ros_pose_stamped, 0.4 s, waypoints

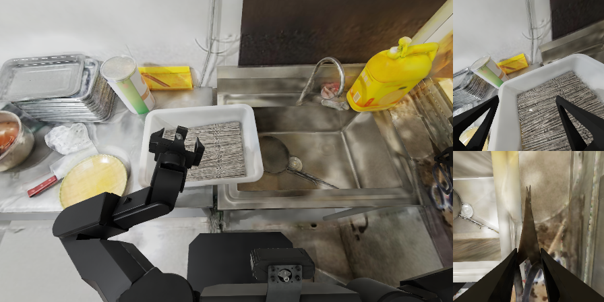R 402 -700 107, 30 -1 -95, -2 -100 0, 39. L 422 225 237, 94 0 -35, -12 -94 -32, 99. Camera 128 90 750, 43 -1 -90, -1 -100 1
right_pose: {position: {x: 0.4024, y: -0.7004, z: 0.1066}, orientation: {x: 0.988, y: -0.012, z: 0.151, w: 0.001}}
right_gripper: {position: 0.0391}
left_pose: {position: {x: 0.4225, y: 0.2248, z: 0.2374}, orientation: {x: -0.810, y: 0.144, z: -0.560, w: 0.100}}
left_gripper: {position: 0.0989}

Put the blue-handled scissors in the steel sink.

right_pose: {position: {x: 0.4780, y: -0.5599, z: 0.1016}, orientation: {x: 0.983, y: -0.070, z: 0.168, w: 0.034}}
right_gripper: {position: 0.0000}
